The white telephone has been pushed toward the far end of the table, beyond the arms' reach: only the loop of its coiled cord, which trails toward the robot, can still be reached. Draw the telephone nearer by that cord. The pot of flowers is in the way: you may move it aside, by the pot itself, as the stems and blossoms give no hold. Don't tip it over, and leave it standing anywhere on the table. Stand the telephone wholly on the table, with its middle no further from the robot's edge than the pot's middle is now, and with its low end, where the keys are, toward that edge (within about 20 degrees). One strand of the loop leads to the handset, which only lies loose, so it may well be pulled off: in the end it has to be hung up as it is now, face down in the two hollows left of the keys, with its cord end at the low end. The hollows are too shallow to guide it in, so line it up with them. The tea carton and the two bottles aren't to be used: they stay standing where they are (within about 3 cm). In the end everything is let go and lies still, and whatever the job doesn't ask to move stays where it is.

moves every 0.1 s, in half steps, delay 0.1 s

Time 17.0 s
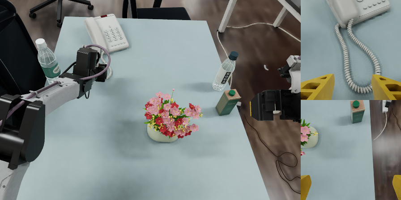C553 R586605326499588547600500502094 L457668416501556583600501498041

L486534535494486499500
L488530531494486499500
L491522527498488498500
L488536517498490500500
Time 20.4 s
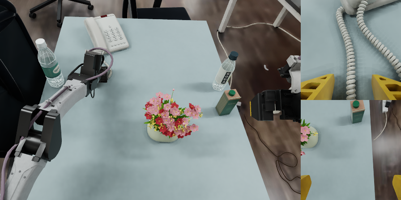C553 R586605326499588547600500502094 L455681424495558581600500506041

L500508496
L500508496
L500506496
L500506496
L500506496498500502460
L500508496498500502460
L502508496498502502485
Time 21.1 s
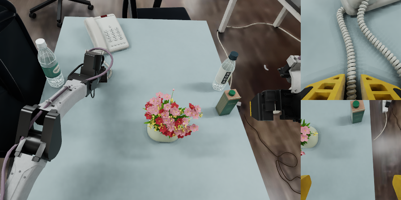C553 R586605326499588547600500502094 L455681424495558581600500506006

L502506496498502502495
L502506496498502502495
L502506496498502502495
L502506496
L502506496
L502506496
L502508496
L502506496
L502506496
L502506496
L502506496
L503498488498500502495
L506488483498498502495
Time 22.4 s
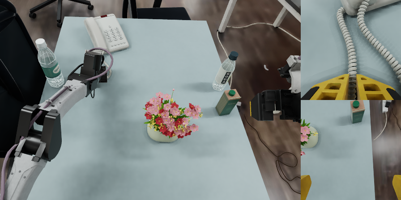C553 R586605326499588547600500502094 L455681424495557582600500506006

L509480477496496502495
L513472475496494502495
L513466471498490500495
L522462464500486500495
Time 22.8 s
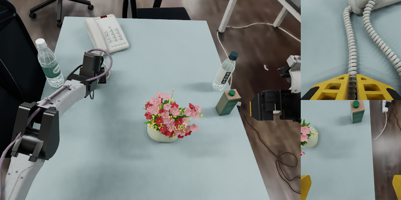C553 R586605326499588547600500502094 L453681421492559580600500510006

L531462457502482500495
L536464452504478500495
L542462446504474500495
L545460441504470498495
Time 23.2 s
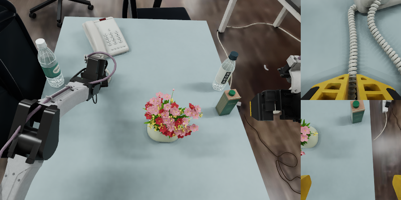C553 R586605326499588547600500502094 L455681414483560578598502520006

L550458435506466499495
L553460428506462499495
L553460422508464499495
L556460418510466497495
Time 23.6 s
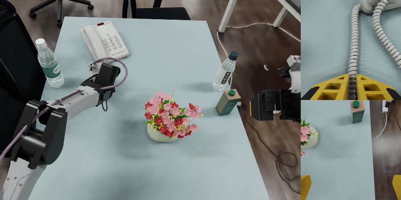C553 R586605326499588547600500502094 L460681404468561573593504537006

L548462415511476495495
L542462414511484495495
L534464411509492495495
L534464413509496495495
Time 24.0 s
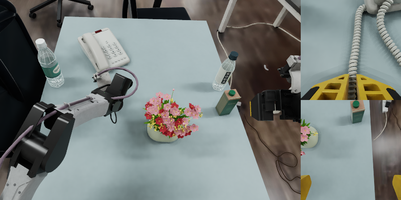C553 R586605326499588547600500502094 L464681389460560570588504547006

L532466413509500495495
L532468413509502495495
L522466414507508495495
L512466415507514495495
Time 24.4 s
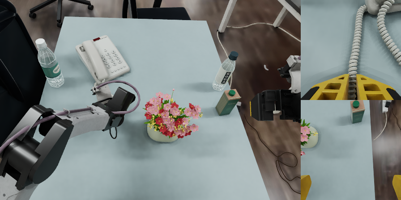C553 R586605326499588547600500502094 L464681375460559570588504547006

L501466418504518496495
L497466419502520498495
L497464423502524498495
L497464423502524498495
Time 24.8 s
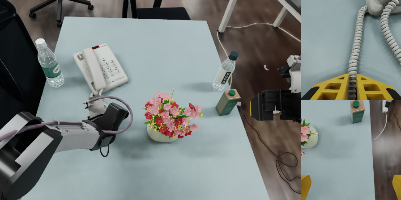C553 R586605326499588547600500502094 L460681360466559573591502541006

L494464427500526498495
L494464429500526498495
L492464431498526496495
L490464432496524496495
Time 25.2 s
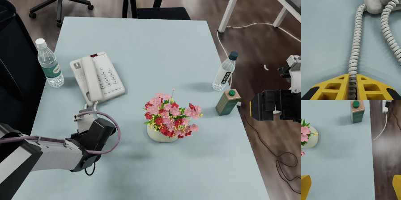C553 R586605326499588547600500502094 L455681346473562574595503532006

L487464434496524496495
L483466438497524494495
L479468439497524494495
L477470441497524494495
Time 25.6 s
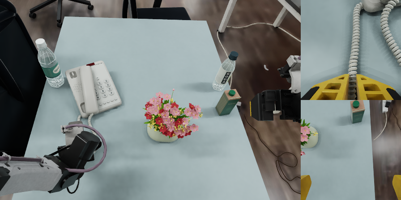C553 R586605326499588547600500502094 L449680332482567572598503522006

L472472444497524494495
L468474444496524496495
L466476446494524495495
L464478446494524497495
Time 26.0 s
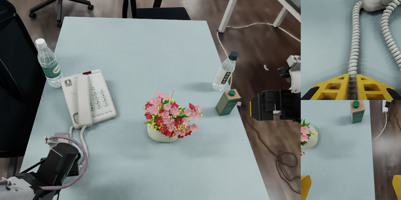C553 R586605326499588547600500502094 L442679321490572569599501513006

L462478447496524498495
L462480447496526498495
L479480469500522498495
L485480476500522500495
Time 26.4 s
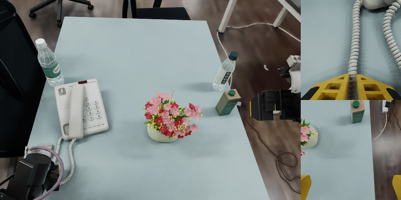C553 R586605326499588547600500502094 L433679310497576565600500505006

L480482478500520500495
L475482475502518500495
L487484486504516500495
L493482489504516502495
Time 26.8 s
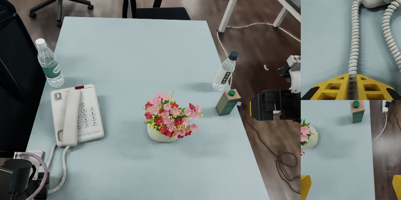C553 R586605326499588547600500502094 L429679305502578563600498499006

L491482489504512502495
L489482489504510502495
L491484493504508502495
L491484495506508503495
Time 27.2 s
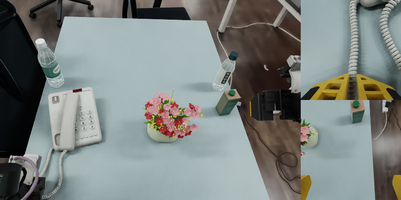C553 R586605326499588547600500502094 L428678302504579561600498496006

L489484495506506503495
L489484495506506505495
L488484497504506504495
L492484501506504505495
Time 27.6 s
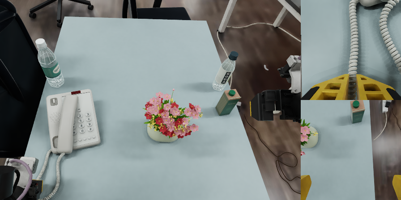C553 R586605326499588547600500502094 L426678300505580560600497494006

L495484506506504505495
L495484507507502505495
L495484507508502503495
L495484507508502503495
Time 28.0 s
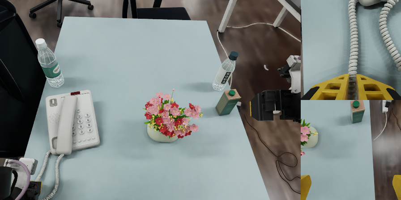C553 R586605326499588547600500502094 L426678299506580560600498493006

L495484507506502503495
L497488508506502503495
L497488508
L497488508
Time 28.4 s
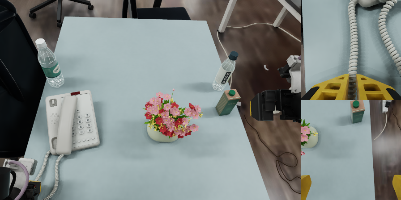C553 R586605326499588547600500502094 L426678299506579561600499492006

L499490508
L499492508
L499492506
L499492506
L499492506
L499492506
L499492506
L499492506
L499494506
L499494506
L499494506
L499494506
L499494506
L500494504
L500494504
L500494504
L497494494498500502495
L494496485494500501495
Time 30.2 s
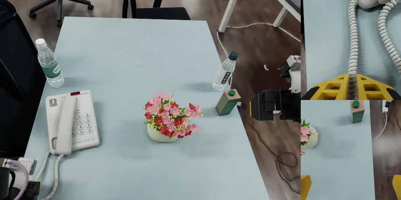C553 R586605326499588547600500502094 L426677299506579561600499492006

L492498479492500501495
L496508479492500501495
L498510480492502501495
L499510478490502499495
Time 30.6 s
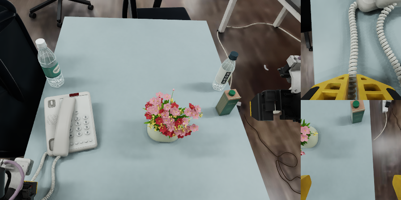C553 R586605326499588547600500502094 L424675298504580560600500494006

L497510473488502499495
L499510474488504499495
L503510476490504499495
L506510483492504499495
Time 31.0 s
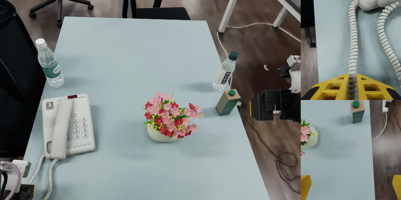C553 R586605326499588547600500502094 L423675295503582558600500494006

L506510487494504497495
L505508489494504497495
L505508489494504497495
L507508489494502497495
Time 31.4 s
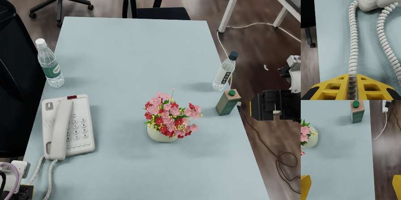C553 R586605326499588547600500502094 L423675295504582557600500493006

L505508491
L505506493
L505506494
L504506496
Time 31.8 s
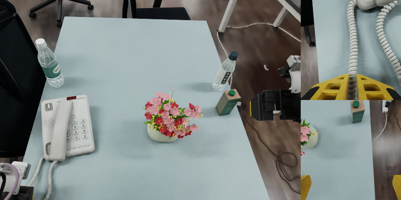C553 R586605326499588547600500502094 L423675294504582557600500493006

L502506496
L502506496
L502506496
L500504496
L500504496
L500504496
L500504498
L500504498
L500504498
L500504498
L500504498
L500504498
L500504498
L500504498
L500504498
L500504498
L498504498500500502523
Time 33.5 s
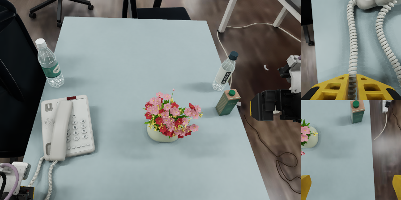C553 R586605326499588547600500502094 L423676294504583556600499493009

L498504498500500502523
L498502500500500502516
L500496502
L502496502
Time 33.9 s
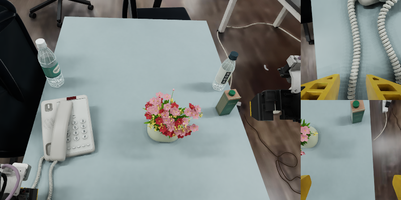C553 R586605326499588547600500502094 L423677293504583555600500494028

L502496504
L501458508
L501420512
L507386541508500499500
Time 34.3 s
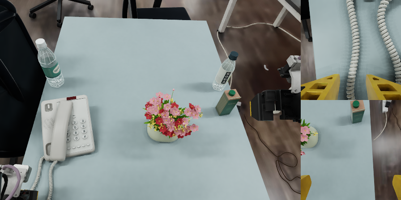C553 R586605326499588547600500502094 L423676290504587550600499494028

L514368570518498500500
L525388583512494499507
L532404588508490499507
L533412598506486499508
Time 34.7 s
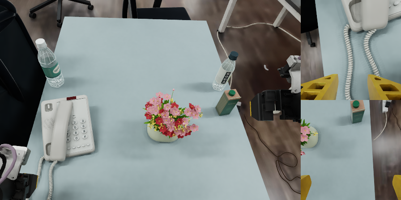C553 R586605326499588547600500502094 L428659301505585553600500492035

L534408607510484499505
L532422604512484499516
L529434596512486499514
L525448581510488499507
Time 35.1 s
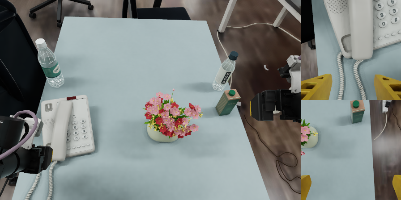C553 R586605326499588547600500502094 L434650316502585552600500496052

L515460558510490499500
L514462552512492499516
L514466550510494499515
L516466554510496499507
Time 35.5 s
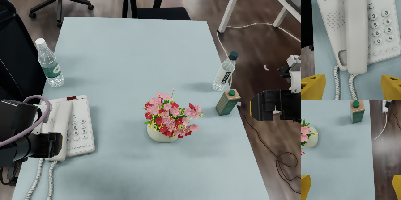C553 R586605326499588547600500502094 L437648323499585552600501500068

L515468548510496499500
L513468542510496497500
L512468538510496497500
L510470537508496499500
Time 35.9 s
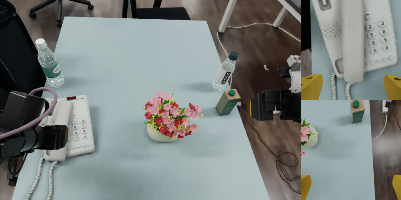C553 R586605326499588547600500502094 L438647327499585553600501501068

L510470537508498499500
L510472535508498499500
L509474531508498499500
L507474527508498499500
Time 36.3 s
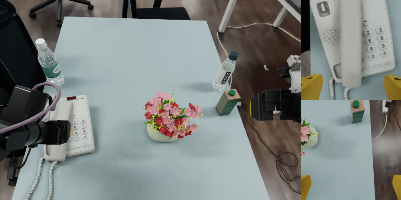C553 R586605326499588547600500502094 L439647330499585553600501502068

L505474523508498499500
L506474521510500499500
L504474519508500499500
L504476519508500499500
L504476519508500499500
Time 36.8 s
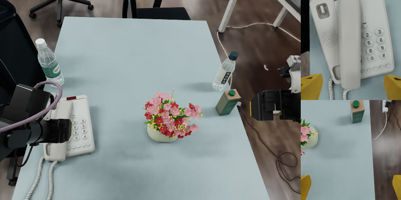C553 R586605326499588547600500502094 L440646331499584553600500502068

L502480514506500499500
L501488510
L501494506
hold
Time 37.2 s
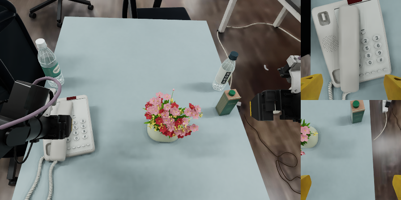C553 R586605326499588547600500502094 L440644333499583556600500502068

hold
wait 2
L496524518494498499500
L492548533486498500500
L495552530484500500500
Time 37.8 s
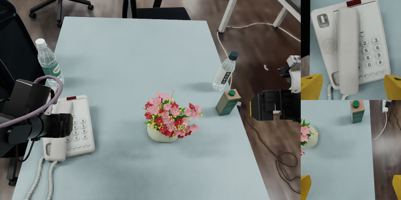C553 R586605326499588547600500502094 L441646336498584554600500503068

L490558531480500498500
L494550534482502496500
L494546534484502496500
L497546522486504496500
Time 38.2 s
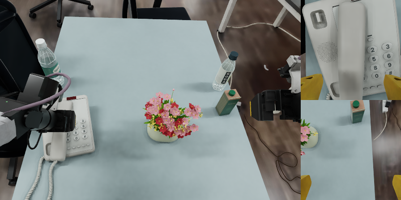C553 R586605326499588547600500502094 L439656342496589545600502505068

L500538518491504495500
L500532514494504495500
L499526508494502495500
L500524504494502497500
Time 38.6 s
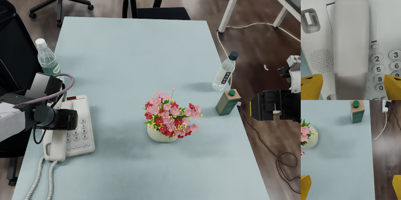C553 R586605326499588547600500502094 L438661345496591542600502505068

L500522502
L500522502
L498522502
L498526498
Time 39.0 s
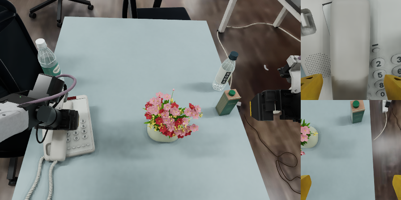C553 R586605326499588547600500502094 L439663346496590543600502505068

L497528494494502497500
L497524490494502497500
L496522485494502497500
L496520483492502497500
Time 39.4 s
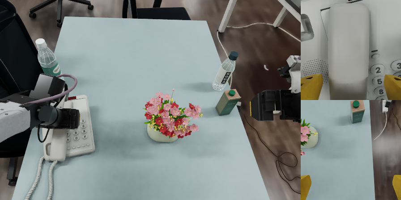C553 R586605326499588547600500502094 L439664348497590544600501505068

L496522481492502497500
L496522481492502497500
L496522481492502499500
L498516486494502499500
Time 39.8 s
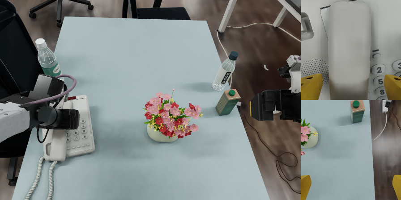C553 R586605326499588547600500502094 L438665347498591542600500505068

L499510492
L499506494
hold
hold
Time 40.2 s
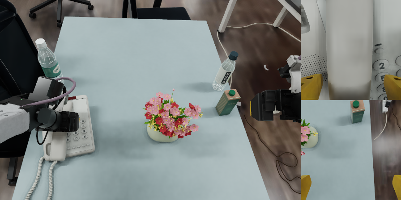C553 R586605326499588547600500502094 L438666346498591541600500504068

hold
hold
L500500500500500500460
L500500500500500500460
L500500500500500500460
